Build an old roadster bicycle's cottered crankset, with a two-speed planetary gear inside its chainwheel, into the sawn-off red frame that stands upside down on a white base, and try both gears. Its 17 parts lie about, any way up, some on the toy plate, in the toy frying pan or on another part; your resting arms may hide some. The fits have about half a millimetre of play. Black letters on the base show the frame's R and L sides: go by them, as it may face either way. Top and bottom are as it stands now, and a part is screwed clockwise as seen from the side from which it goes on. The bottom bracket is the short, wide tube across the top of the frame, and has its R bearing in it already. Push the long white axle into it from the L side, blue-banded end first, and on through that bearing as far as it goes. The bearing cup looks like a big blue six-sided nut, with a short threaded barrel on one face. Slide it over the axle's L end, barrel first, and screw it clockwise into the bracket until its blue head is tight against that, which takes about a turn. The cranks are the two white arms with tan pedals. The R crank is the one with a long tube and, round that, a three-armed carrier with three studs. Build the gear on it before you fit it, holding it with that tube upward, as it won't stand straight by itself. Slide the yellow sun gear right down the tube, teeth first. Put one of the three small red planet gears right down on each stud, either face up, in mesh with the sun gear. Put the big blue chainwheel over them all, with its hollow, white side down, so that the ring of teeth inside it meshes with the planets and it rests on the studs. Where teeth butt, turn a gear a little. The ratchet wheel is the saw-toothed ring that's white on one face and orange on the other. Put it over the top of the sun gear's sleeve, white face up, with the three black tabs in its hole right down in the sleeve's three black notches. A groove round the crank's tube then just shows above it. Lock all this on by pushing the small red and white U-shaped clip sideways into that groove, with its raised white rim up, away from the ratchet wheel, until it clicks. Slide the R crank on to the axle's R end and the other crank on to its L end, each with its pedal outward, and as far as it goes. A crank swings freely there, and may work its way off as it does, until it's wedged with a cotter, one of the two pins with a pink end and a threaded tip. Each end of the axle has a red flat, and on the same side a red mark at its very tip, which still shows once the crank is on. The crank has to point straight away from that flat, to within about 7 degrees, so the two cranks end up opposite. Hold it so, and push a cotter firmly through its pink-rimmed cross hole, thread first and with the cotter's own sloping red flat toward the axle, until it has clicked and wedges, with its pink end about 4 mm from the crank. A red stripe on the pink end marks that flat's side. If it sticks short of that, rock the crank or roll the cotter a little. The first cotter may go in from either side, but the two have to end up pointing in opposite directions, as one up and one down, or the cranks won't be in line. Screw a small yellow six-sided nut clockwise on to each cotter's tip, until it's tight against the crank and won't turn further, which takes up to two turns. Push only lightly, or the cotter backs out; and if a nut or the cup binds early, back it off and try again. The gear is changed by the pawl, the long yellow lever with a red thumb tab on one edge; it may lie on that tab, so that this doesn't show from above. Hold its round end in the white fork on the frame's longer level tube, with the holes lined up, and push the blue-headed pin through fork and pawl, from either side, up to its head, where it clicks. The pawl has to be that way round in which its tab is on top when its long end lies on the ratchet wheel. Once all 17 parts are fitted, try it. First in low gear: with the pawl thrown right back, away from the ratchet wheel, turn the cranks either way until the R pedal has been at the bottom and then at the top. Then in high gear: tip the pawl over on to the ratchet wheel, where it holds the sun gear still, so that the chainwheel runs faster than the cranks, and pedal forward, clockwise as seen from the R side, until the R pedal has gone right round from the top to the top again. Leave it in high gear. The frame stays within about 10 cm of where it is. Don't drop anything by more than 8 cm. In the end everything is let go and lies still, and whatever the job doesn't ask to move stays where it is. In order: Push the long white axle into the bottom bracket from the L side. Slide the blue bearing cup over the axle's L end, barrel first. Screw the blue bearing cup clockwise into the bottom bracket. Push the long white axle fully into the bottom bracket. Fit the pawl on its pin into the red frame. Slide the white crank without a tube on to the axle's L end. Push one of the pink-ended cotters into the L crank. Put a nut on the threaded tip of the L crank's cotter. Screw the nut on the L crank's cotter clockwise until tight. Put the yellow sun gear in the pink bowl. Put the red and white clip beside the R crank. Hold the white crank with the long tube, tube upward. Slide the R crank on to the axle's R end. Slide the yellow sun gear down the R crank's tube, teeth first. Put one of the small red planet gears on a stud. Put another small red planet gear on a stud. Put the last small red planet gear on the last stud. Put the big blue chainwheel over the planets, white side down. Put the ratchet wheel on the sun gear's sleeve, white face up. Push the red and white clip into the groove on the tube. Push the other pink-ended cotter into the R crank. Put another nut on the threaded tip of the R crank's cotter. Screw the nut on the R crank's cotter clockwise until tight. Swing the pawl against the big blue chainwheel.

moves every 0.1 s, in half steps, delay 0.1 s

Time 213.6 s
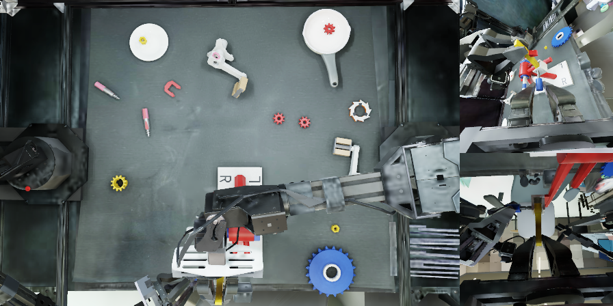C587 R493653189499560420600499498012 L484668197585536539503570428015

L508504503
L506504504
L507506501
L511504504
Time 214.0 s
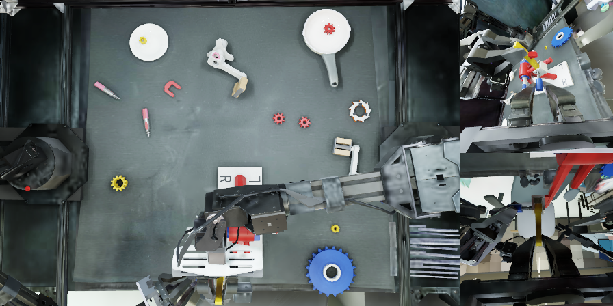C587 R493653189499560420600499498012 L484668197585536539503570428015

L510506502
L509504500
L509506500
L510504502
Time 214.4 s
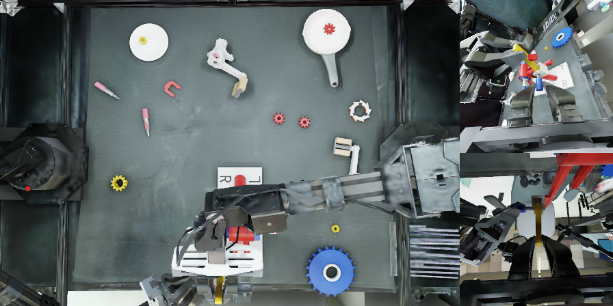C587 R493653189499560420600499498012 L486668197585536539503570428015

L510504502
L508504503
L509500500
L507500501
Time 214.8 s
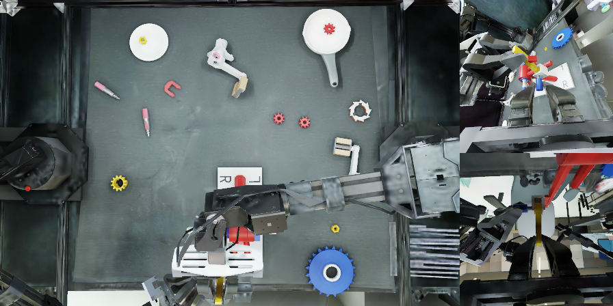C587 R493653189499560420600499498012 L487668197585536539503570429015

L508502503
L510500502
L510502502
L509502504
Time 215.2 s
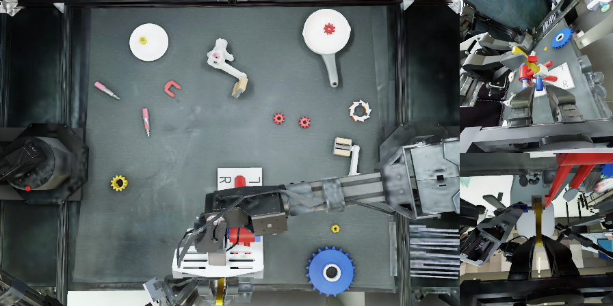C587 R494653188499560420600499498012 L487668197585537539502570429015

L509500504
R497500504 L509500504
L506500504
L509502504
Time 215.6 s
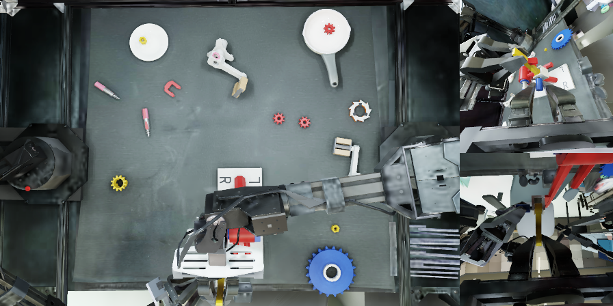C587 R494653188500560420600499498012 L489668197585537538502570428015

L512502505
L512502505
L512500505
R497500504 L514502506
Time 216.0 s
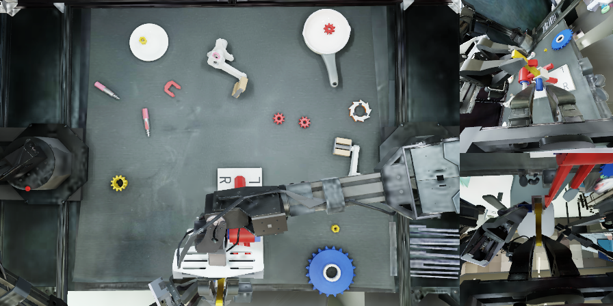C587 R494653188500560420600499499012 L490668197585537538502570429015

L513500507
R497500504 L509500500
R496500506 L508498503
R496500506 L508496507
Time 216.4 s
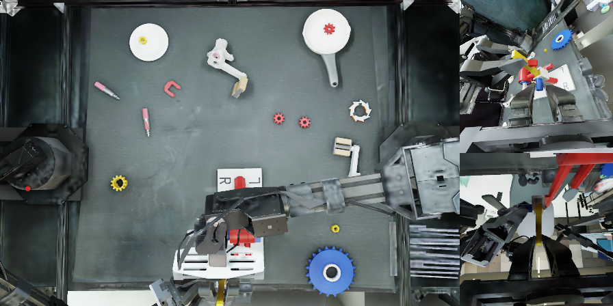C587 R494653188500560420600499499012 L490668196585537538502570429015

R495502507 L508496507
R496500506 L507496510
R496500506 L507496510
R495502507 L507496510
R496500506 L509496509
R496500506 L508496512
R496502506 L507494510
R496500506 L507496510
R495502507 L507494510
R495502507 L508492512
R496500506 L507492510
R496500506 L507492510
R495502507 L500500500500500500490
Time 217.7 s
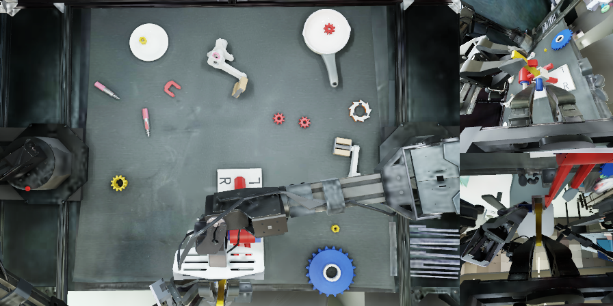C587 R494653188500560420600499499012 L490668196585537539502570429015

R495500507 L500500500
R496500506 L499502503
R496500506
R496500506
R495502507
R495502507
R495500507
R496500506
R496500506
R496500506
R495502507
R495502507 L490502503
R496500506 L481500503
R496500506 L473500500
R495502507 L466500504
R496500506 L462502504
R500500504 L459500503
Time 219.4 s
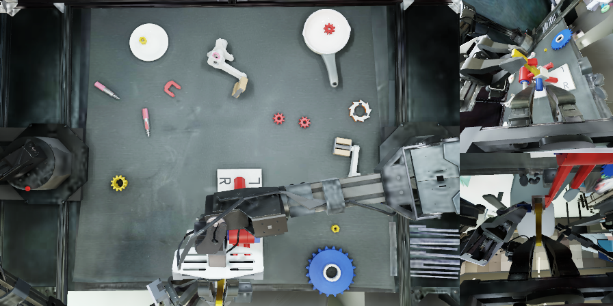C587 R494653188499560420600499498012 L488668196585536539502571429015

R501502506 L468500503
R501500506 L470500504
R500502504 L470500506
R500500504 L469502505
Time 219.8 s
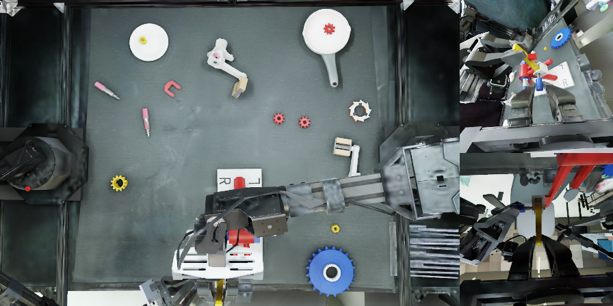C587 R493653188499560420600500498012 L485668196585536539502571429015

R498500505 L470504508
R500500504 L475506513
L477508516496498502490
L482506513
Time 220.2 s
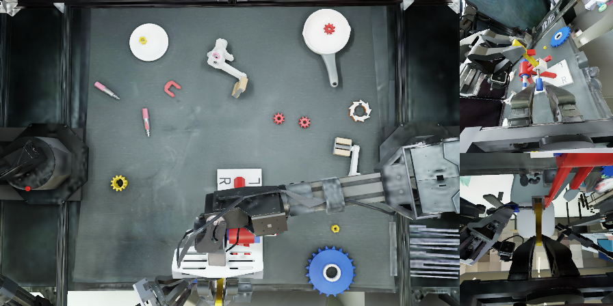C587 R493653188499560420600499498012 L482668197585536538502570429015

L485504510
L487506509
L487506509
L487506506
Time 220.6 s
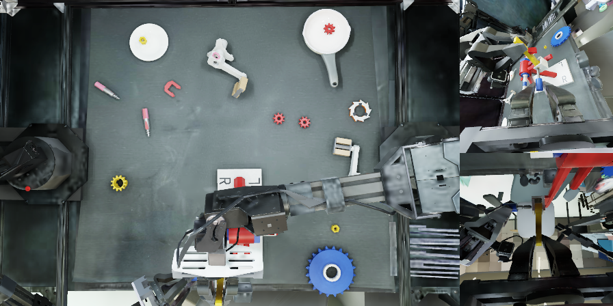C587 R493653188499560420600499498012 L482669197585537538502570428015

L490502507
L493502504
L496502502
hold
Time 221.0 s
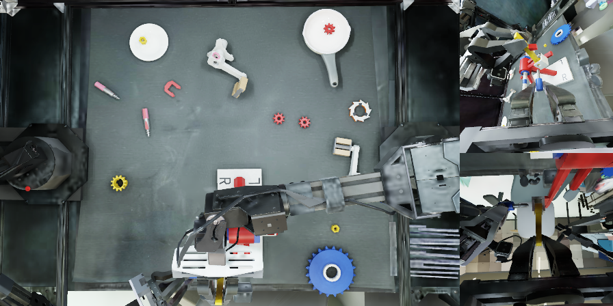C587 R493653188499560420600499498012 L481669198584537538502569428015

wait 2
R501500497 L500500496
L504496491
R501500493 L507496487
R499498494 L510494484
R501500493 L509498487
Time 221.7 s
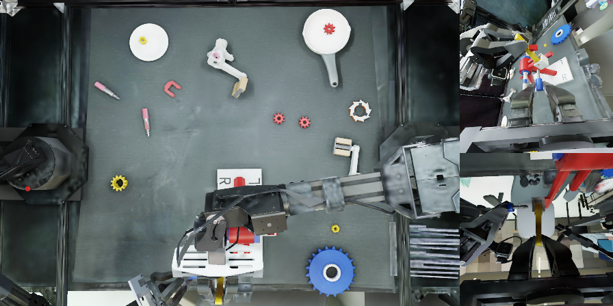C587 R493653189499560420600499498012 L480668198584537539503569428015

R502498495 L507500492
R501500493 L505502493
R499500494 L506502495
R499498494 L505500493
R501500493 L505502493
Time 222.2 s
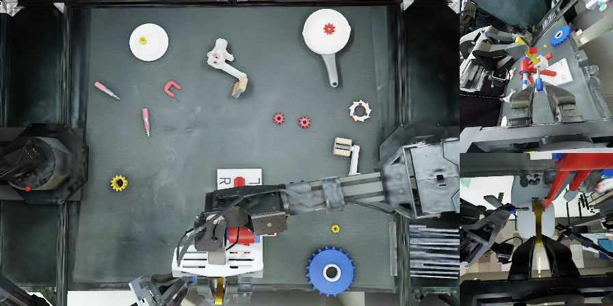C587 R493653189499560420600499498012 L481668197584537539503569428015

R501500493 L504502496
R502500495
R500500496
hold
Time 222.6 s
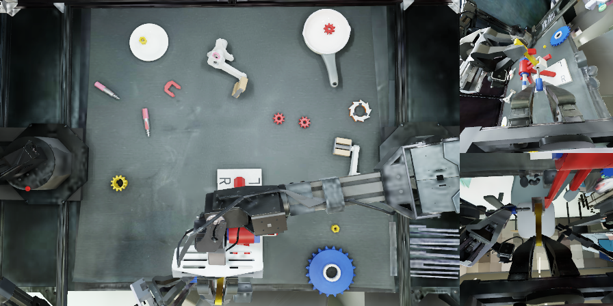C587 R493653188499560420600499498012 L481668196584537539502569428015

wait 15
L502498499
L504500500
L506500499
L509502500
L510502502
L510502506
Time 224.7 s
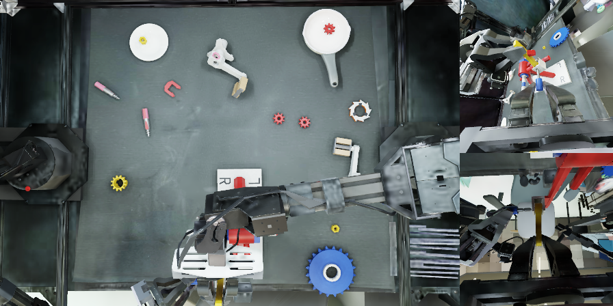C587 R493653188499560420600499498012 L482668195585537538502569428015

L512500505
L513500507
L500500500
hold
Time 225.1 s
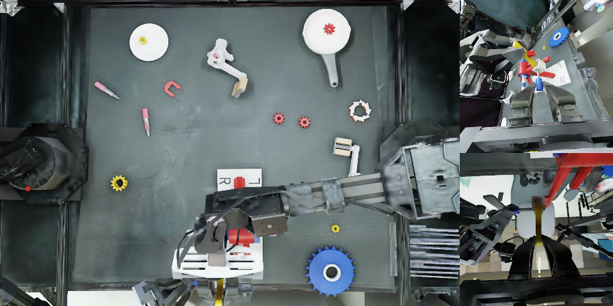C587 R493653188499560420600499498012 L482668195585538538502569428015

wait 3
L501502502
L502500504
L502502504
L503502505500502500490
L501502506
L502504508
L503502510
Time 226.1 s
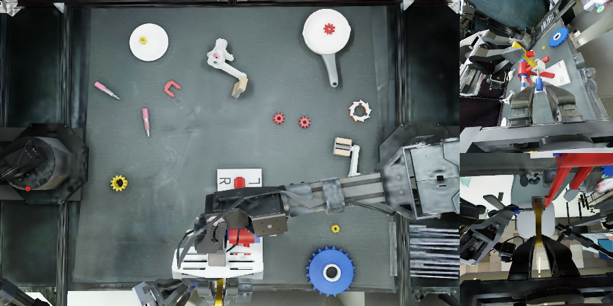C587 R493653188499560420600499498012 L482668195585538538502569428015

L502502513
L500500500
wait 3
L497498504
L494498505
L496498506
L499500512500498500490
L497500513
L498500510
L498500510
L498500510
L498498510
L498498510
L498500510
L499498507
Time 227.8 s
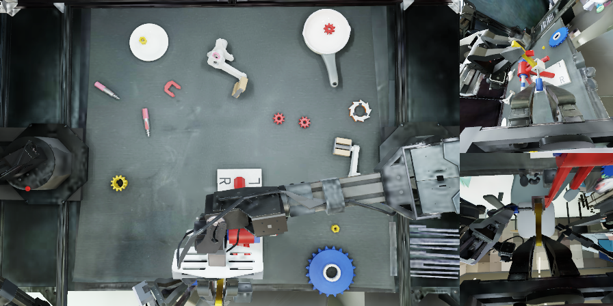C587 R493653188499560420600499498012 L482669195585538538501569428015

L499498507
L500498504
hold
hold
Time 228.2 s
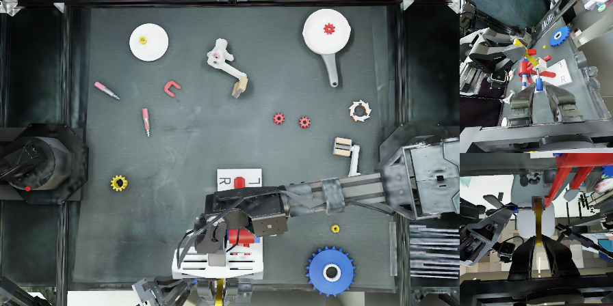C587 R493653188499560420600499498012 L482668196584538538502569428015

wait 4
L501498502
L501496502
L504496500
L504498500
L507500501
L508500498
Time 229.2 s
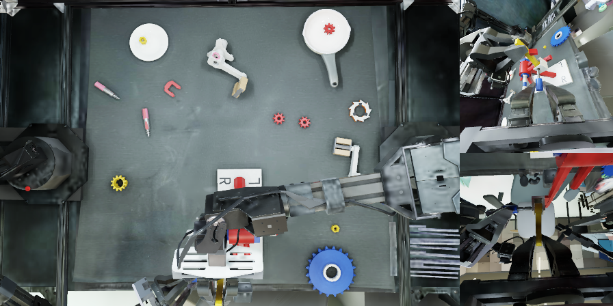C587 R493653188499560420600499498012 L482668197584538538502569428015

L509500496
L512502496
L513500496
L513500496
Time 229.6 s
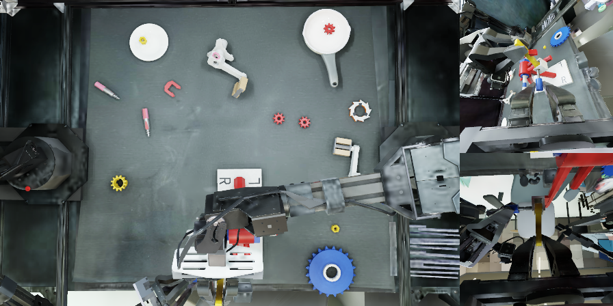C587 R493653188499560420600499498012 L483668196585538538502569428015

L513502498
L510502497
L510500497
L508502498
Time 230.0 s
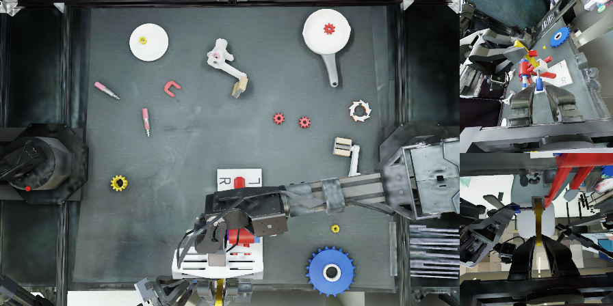C587 R493653188499560420600499498012 L483668196585538538501569428015

L506502499
L504500498
hold
hold
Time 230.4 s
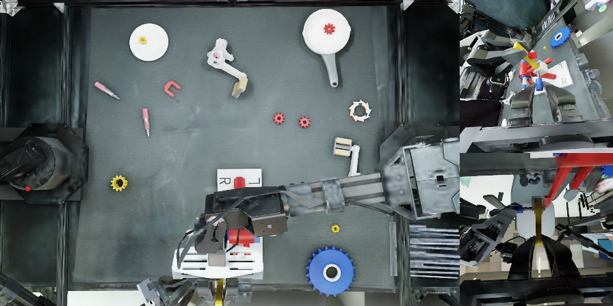C587 R493653188499560420600499498012 L484668196584538538502569428015

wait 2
L504500498
L506502499
L511502499
L512500496
L513500498
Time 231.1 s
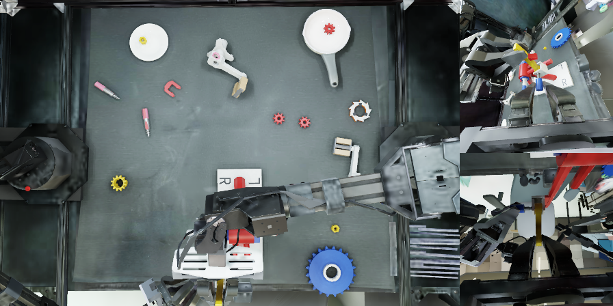C587 R493653188499560420600499498012 L486668196584537539502569428015

L513500498
L513500498
L514500497
L513498498
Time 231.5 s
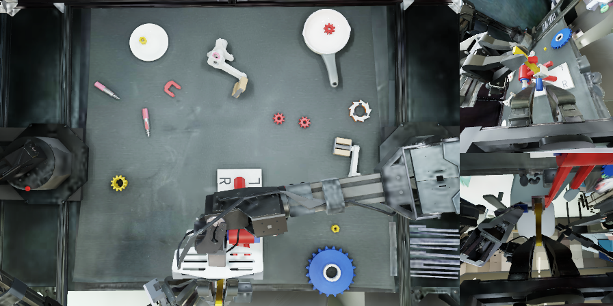C587 R493653188499560420600499498012 L488668196584537539502569428015

L514500497
L511500499
L506500499
L500500500
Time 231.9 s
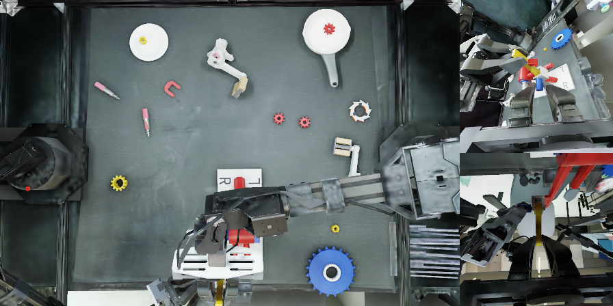C587 R493653188499560420600499498012 L489668196584537539502570428015

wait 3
L500498500509500500506
L503496501518500500500
L504496500515500499500
L504498498506500499500
L504500500493500499500
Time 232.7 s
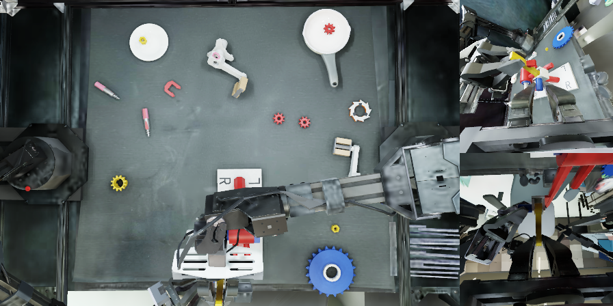C587 R493653188499560420600499498012 L489668196584535541502574433015

L506498499484500499500
L505498502478500500500
L505498502473500500500
L504498503482500500500
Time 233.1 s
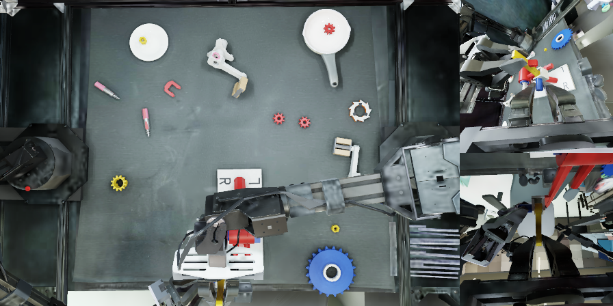C587 R494653188499560420600499498012 L490668196584538538502568427015

L501498502491500500500
L499498503506502499500
L499496503515502499500
L499496503513502500500
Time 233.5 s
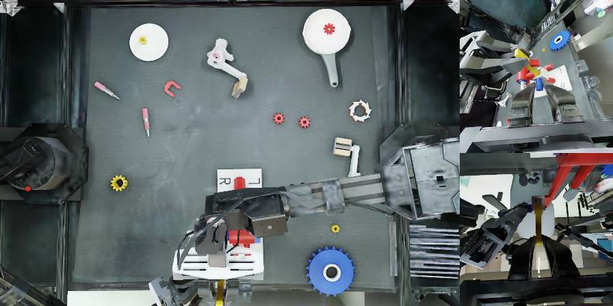C587 R494653188499560420600499498012 L490668196584540537502566425015

L501496502508500498500
L505498502
L508500503
L500500500
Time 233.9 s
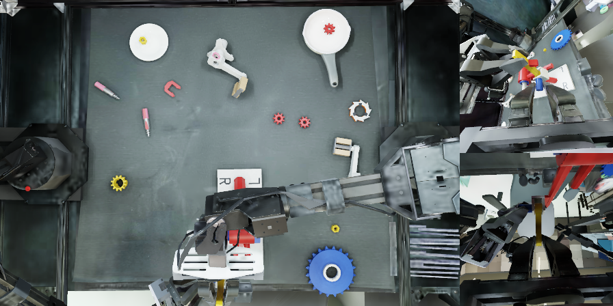C587 R494653188499560420600499498012 L490668196584538538502569428015

L500500500
hold
hold
hold
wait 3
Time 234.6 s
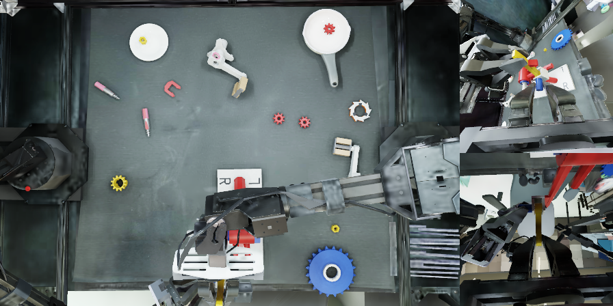C587 R494653188499560420600499498012 L490668196584537539502570428015

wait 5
R500500500500502500518 L500500500498502501517
R499500503500502500518 L502500499498502501517
R502500499500500500515 L498498501500500500511
R509500496
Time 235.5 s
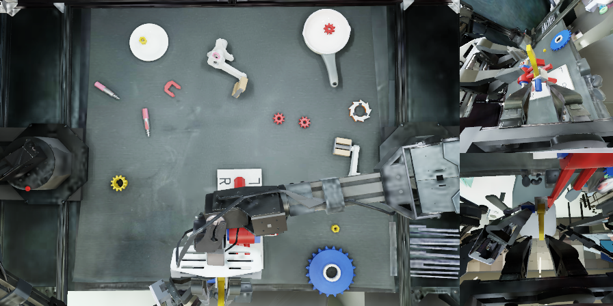C587 R492653189497560420600500496027 L490668196585537538502569428030

R510500493
R510500493
R507500492
R506500495
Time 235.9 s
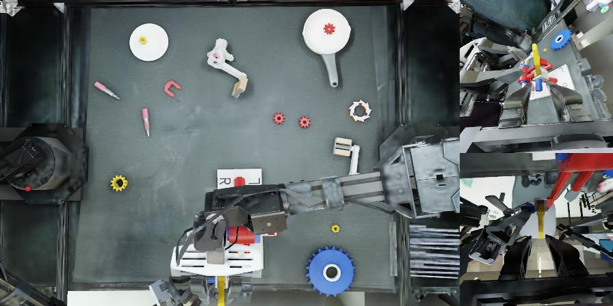C587 R493653189498560420600499497029 L490668196584537538502570428031

R504500496
R504498496
R503496496
hold
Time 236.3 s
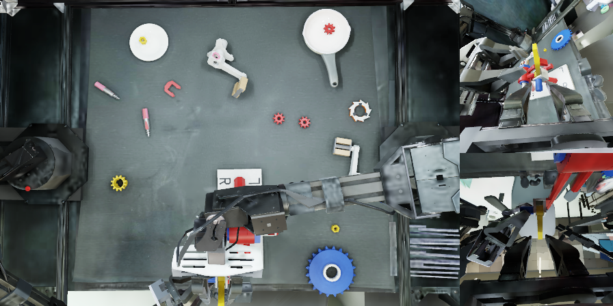C587 R493654188498560420600499497029 L490668196584537538502570428031

R500494500
hold
hold
hold
hold
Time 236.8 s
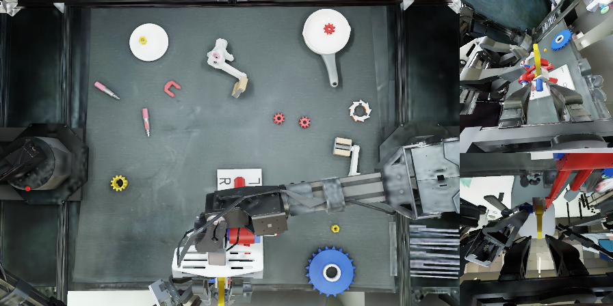C587 R493653188498560420600499497029 L490668196584537538502569428031

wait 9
R499484525 L479492490
R503464550 L459482480
R530474577511502499500 L458454488487490491500
R551496597518506500500 L466434499476480483500
R576528594526508498500 L497422526465468475513
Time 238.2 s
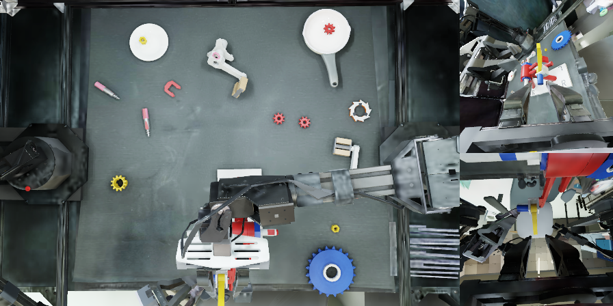C587 R497650195500562422600499498029 L484664195584537540506567426031

R590554585530508496500 L527416545461460471513
R595564578531508495500 L542418553459458467508
R597568577531506495500 L548422561458454465500
R596572579531506495500 L547428562460454464500
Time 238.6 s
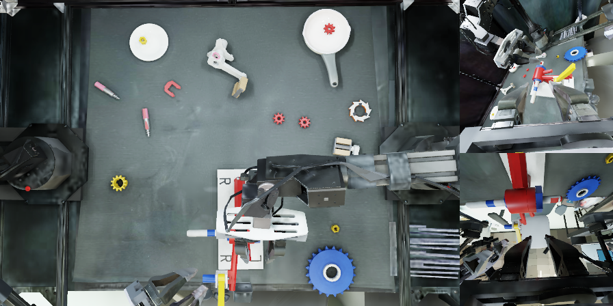C587 R514656209498575433600499495029 L487651202579533551534546418044

R596572579531508495500 L545434558461456463500
R596574579530508494500 L546442555463456463500
R596574579530508494500 L546450555466456463500
R596574579532506493500 L548456554468456462500
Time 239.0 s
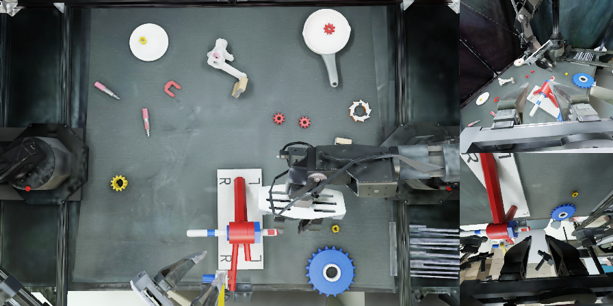C587 R531666221496585448600499491029 L494639212571530564563515424044

R596576579532508493500 L547460557468454462500
R599578578532508493500 L547466557470456462500
R599576578532508493500 L547472557471456461500
R600576579531508491500 L547476557471456461500
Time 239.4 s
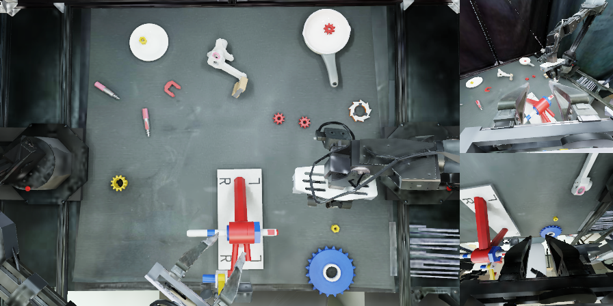C587 R548677233495593464599501489029 L501632222558529576581484444044

R600576579531508491500 L547480557473454460500
R601576577531508491500 L544484556475456459500
R600574575531508491500 L543488554476458461500
R586564564526508489500 L537494546481466467500
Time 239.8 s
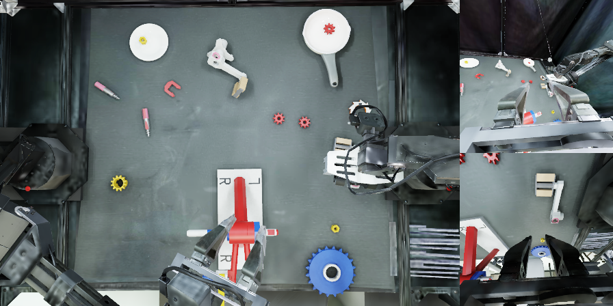C587 R565687245495598482599503485029 L508629231544530585585456472044

R573554555521506489500 L529498539485472474500
R547536535513504489500 L518500522492484484500
R523522520506502490500 L511500508496494493500
R512514510503502492500 L508500503
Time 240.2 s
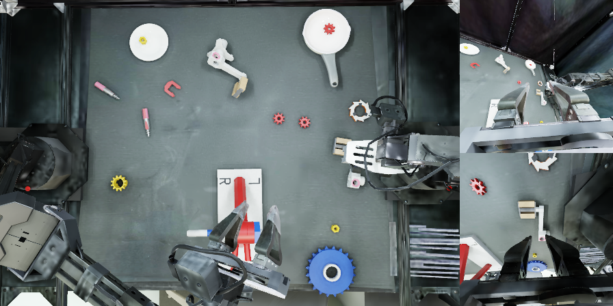C587 R575693252495600492599504484029 L511628237535532588581443488044

R509514509503502492500 L507502501
R508514507502502490500 L507502501
R508514507502502490500 L507502501
R506510504501502493500 L505500502
